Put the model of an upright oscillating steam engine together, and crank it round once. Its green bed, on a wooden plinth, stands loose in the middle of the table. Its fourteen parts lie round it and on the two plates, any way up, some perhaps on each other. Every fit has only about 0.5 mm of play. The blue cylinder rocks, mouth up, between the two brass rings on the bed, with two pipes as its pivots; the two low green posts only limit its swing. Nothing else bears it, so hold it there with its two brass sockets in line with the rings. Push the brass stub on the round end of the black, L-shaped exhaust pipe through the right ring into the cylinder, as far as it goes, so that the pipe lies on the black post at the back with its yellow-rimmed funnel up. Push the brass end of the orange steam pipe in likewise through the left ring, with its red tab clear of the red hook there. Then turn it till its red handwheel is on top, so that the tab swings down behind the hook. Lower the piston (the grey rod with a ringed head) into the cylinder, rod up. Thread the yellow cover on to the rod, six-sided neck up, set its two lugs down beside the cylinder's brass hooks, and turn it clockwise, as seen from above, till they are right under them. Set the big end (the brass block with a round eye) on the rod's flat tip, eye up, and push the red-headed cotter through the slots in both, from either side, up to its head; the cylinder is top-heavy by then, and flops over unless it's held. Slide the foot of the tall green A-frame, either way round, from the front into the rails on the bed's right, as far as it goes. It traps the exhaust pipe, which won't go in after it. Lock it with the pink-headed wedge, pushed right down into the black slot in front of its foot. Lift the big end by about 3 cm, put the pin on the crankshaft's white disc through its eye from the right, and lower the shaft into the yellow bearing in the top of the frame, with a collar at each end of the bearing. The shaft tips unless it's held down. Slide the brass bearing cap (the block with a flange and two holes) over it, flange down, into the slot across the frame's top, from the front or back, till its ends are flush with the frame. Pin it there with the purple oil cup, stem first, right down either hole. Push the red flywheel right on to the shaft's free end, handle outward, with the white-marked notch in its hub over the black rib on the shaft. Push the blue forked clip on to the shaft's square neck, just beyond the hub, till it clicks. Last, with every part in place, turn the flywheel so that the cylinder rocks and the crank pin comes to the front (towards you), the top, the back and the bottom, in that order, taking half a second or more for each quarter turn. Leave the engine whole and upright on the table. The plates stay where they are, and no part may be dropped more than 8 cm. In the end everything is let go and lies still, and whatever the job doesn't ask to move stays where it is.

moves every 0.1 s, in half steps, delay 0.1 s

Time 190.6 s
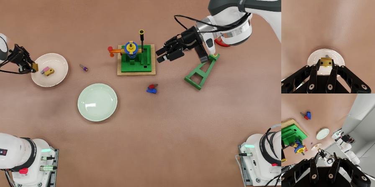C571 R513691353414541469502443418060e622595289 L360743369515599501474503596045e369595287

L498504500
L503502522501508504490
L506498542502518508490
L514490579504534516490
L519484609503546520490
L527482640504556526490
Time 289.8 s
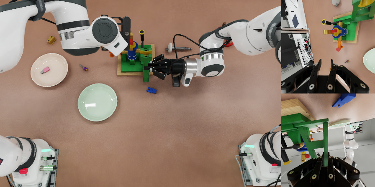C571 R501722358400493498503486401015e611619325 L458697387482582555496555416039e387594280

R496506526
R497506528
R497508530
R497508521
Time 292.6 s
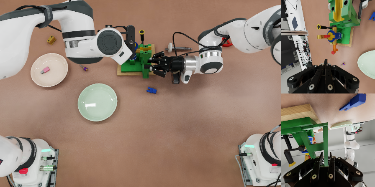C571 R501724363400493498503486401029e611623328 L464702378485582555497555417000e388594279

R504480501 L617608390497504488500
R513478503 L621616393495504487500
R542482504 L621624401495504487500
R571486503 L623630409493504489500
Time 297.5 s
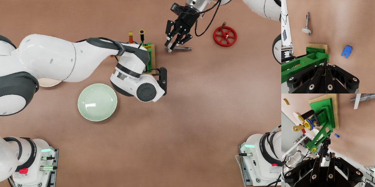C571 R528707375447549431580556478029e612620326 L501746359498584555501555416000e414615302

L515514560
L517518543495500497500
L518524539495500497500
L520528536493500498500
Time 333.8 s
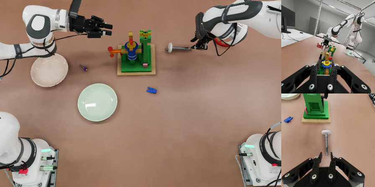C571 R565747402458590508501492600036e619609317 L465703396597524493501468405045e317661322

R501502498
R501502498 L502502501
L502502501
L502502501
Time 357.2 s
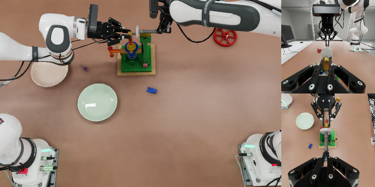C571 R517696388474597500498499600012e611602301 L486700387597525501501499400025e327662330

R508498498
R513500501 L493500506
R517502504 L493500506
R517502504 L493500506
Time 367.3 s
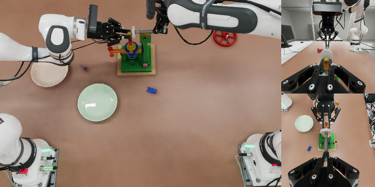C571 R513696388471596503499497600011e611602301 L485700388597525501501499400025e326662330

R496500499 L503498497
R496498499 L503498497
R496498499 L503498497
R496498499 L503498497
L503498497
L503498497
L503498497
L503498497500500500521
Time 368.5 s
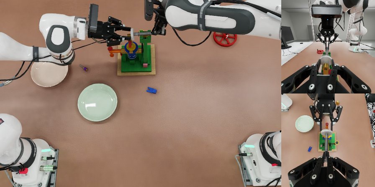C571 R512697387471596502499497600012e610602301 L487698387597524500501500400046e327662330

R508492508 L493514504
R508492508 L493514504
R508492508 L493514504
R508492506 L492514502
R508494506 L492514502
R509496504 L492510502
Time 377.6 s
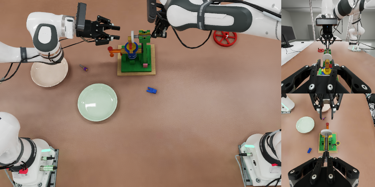C571 R512703387465594499498501600011e610604303 L475697387597525501501499400045e318661323

R500502498498498507490
R500502498498498507490
R500502498498498507490
R500502498498498507490 L483508504503502512522
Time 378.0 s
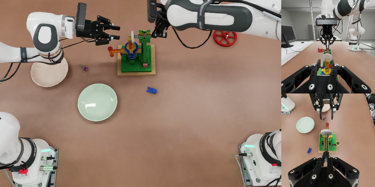C571 R512703387465594498498501600011e610604304 L475697387597525501501499400045e318660323

R500502498497498505490 L463516509506504523522
L424530519511508545522
L389544524515514566509
R496500499 L351556530521516590500
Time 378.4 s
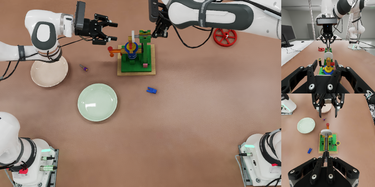C571 R512703387463593497497502600011e611604304 L472698389596529500499501400068e318656322

R496500499 L327564535525518607500
R498500499 L313570537528518617500
L310574540528516619500
L307574543528516619500
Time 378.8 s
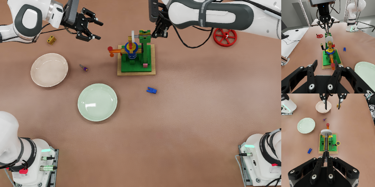C571 R512703387462593497497502600011e611604304 L451705395577564496487510401068e323632313

L299578547528514617500
L293580553527514615500
L290576557527514613500
L288572558526514609500
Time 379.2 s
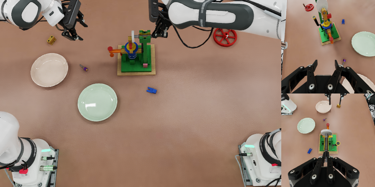C571 R512703387462593497497502600011e611604304 L427716400535593502472513405068e340612307

L288566558527514607500
L292568557526512601500
L295572556524512595500
L317574551518510580500
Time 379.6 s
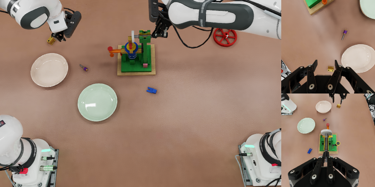C571 R512703387462593497497502600011e611604304 L401729409488598515458509410068e354607309

L337578548515506566500
L378572539509504543500
L409572533504500526500
L438552524500498515500
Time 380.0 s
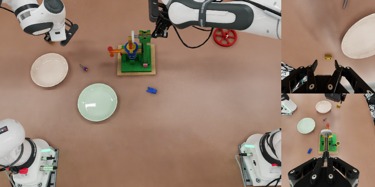C571 R512703387462593497497502600011e611604304 L382739414461589524452503412068e358611314

L452532521501498512500
L461514516501498512500
L464504513503500512500
L465502509501500512500
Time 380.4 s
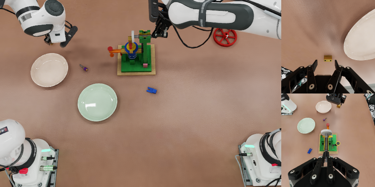C571 R512703387462593497497502600011e611604304 L380744415461589523453502412068e356614318

L465504507501500512500
L470506505501498510500
L481506505501498506500
L493506504
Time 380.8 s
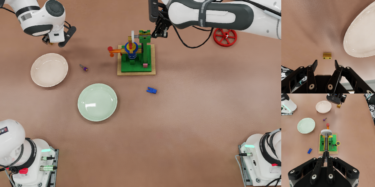C571 R512703387462593497497502600011e611604304 L376744416457587523453500412068e356614318

L499506502
hold
hold
hold
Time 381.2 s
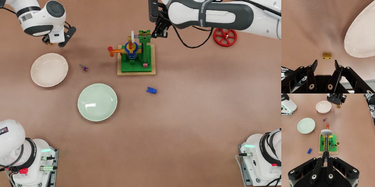C571 R512703387462593497497502600011e611604304 L375745417456587523453500412068e356615319

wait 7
L490510502500502500500
L481524505500504502500
L477538508
L480548509
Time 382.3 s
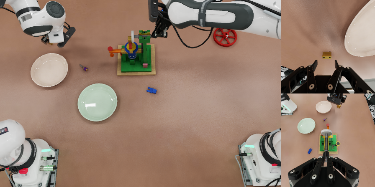C571 R512703387462593497497502600011e611604304 L373746417455586524452500412068e356616319

L486550510
L491548515
L496538516
L500530515
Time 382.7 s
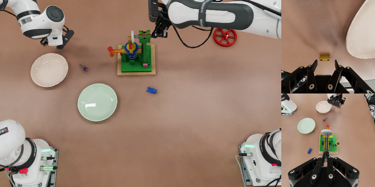C571 R512703387462593497497502600011e611604304 L369752418454585524452499412068e354619322

L503518512
L506512509
L508506506
L508504506
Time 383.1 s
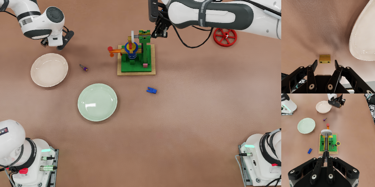C571 R512703387462593497497502600011e611604304 L368754418454586524452498412068e353621324

L507504504
L507504504
L505504503
L502504501
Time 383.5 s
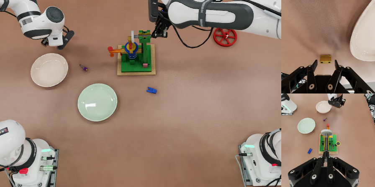C571 R512703387462593497497502600011e611604304 L369755419455586524452499412068e353621324

hold
hold
hold
L500500500500500500460
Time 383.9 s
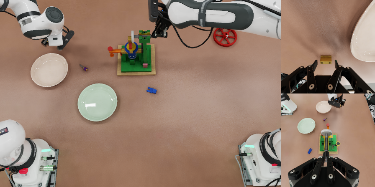C571 R512703387462593497497502600011e611604304 L369755419456586524452500412068e353621324

L500500502500500500460
L500500502500500500460
L500500500500500500460
L500500500500500500460
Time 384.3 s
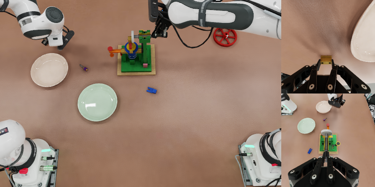C571 R512703387462593497497502600011e611604304 L369755419456586524452500413044e353621324

L500500500500500500460
L500500500500500500460
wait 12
L500488500
L500476500
L500456500
L500436498
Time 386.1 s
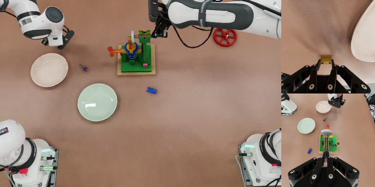C571 R512703387462593497497502600011e611604304 L369755420456586525452500412044e353621324

L499426494
L495422487
L491436480
L489452474494500501490
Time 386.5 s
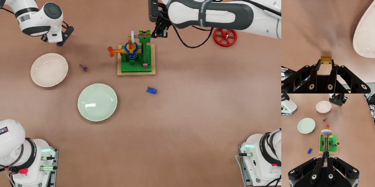C571 R512703387462593497497502600011e611604304 L371749423457586527451503413044e353619322

L490466469492500502490
L494476467492500502490
L494478467492498502490
L494476467492498502490
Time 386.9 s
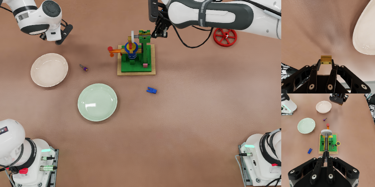C571 R512703387462593497497502600011e611604304 L370747423457586528451503413044e353618321

L493476471492498502490
L491478480
L493484489
L497492497
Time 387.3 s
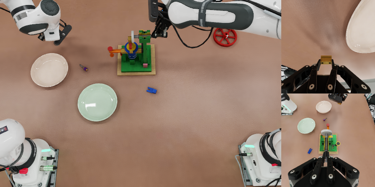C571 R512703387462593497497502600011e611604304 L369744419456586525452500413044e354616319

hold
L502506501
L503508503
L503508503
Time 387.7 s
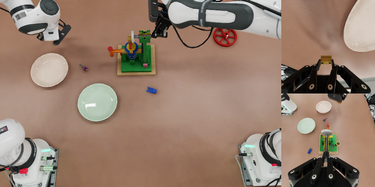C571 R512703387462593497497502600011e611604304 L369743419455586524452500412044e355614318

L503506505
L503506505
L503506505
L503506505
L503506505
L516502504503490495490
L528498503506480490490
L551488506512460483490
L570478507519444479490
L591470508522430474490
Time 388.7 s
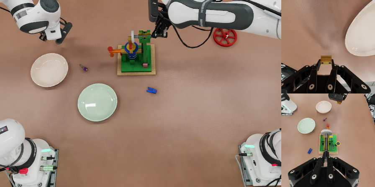C571 R512703387462593497497502600011e611604304 L373742418458588521462504407044e355614318

L603464509524420473490
L608462510524414471490
L609462514524412471490
L609464514522410472490
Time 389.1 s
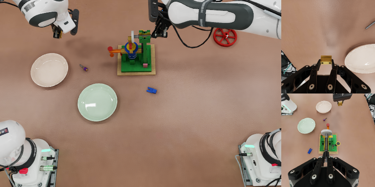C571 R512703387462593497497502600011e611604304 L389737418464592515502517402044e359614319

L607466514521408470490
L607466516519406470490
L607466516517406471490
L607466516515406471490
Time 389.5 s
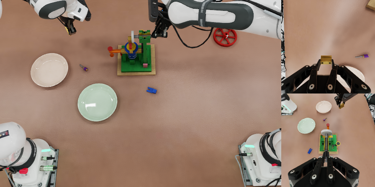C571 R512703387462593497497502600011e611604304 L406730418473596510549522416044e365614320

L609464516513406472490e541514516
L611464515512404472490e541514516
L609464516510404473490
L605464517506404476490
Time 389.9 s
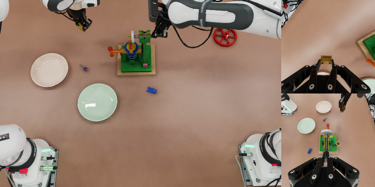C571 R512703387462593497497502600011e611604304 L424724418486599506585515449044e370615321

L605464517504404474490
L604464519502404475490
L606466519499404473490
L605466517497404474490
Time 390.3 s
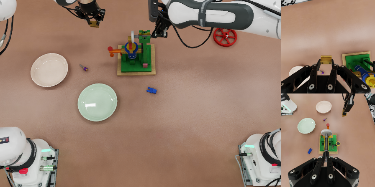C571 R512703387462593497497502600011e611604304 L442718417498600503600502494044e375616322

L607466516495404472490
L609464516493404471490
L612464517490404469490
L611464515486404470490
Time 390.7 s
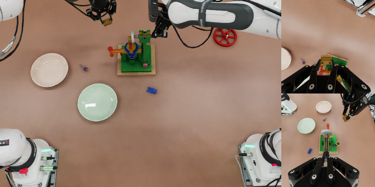C571 R512703387462593497497502600011e611604304 L459711416512599500591489541044e379617323

L613464515484404469490
L614464510480406470490
L615464506478408469490e539506498
L614464500473410468490e536504495
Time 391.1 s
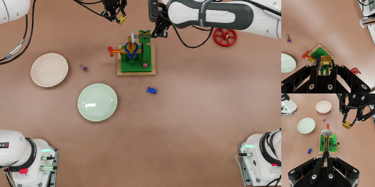C571 R512703387462593497497502600011e611604304 L477705413528596499560483578044e383618323

L611464497469410469490
L598466488468418471490
L586466482469424475490
L555478474479444483490
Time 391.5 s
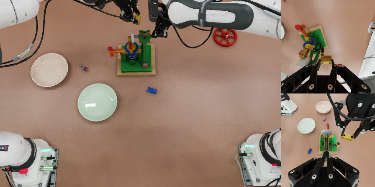C571 R512703387462593497497502600011e611604304 L495699409545589498521492597044e387618322

L530488464485460489490
L506494457493474496490
L488494453498482500490
L478492469503486503490
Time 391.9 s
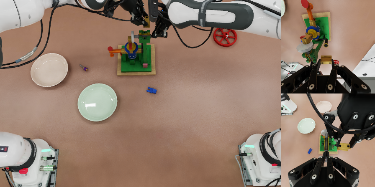C571 R512703387462593497497502600011e611604304 L504698403552585497505501600044e389617320

L473490484503488503490
L472492497503488503490
L474492504502488501490
L479494507502488501490
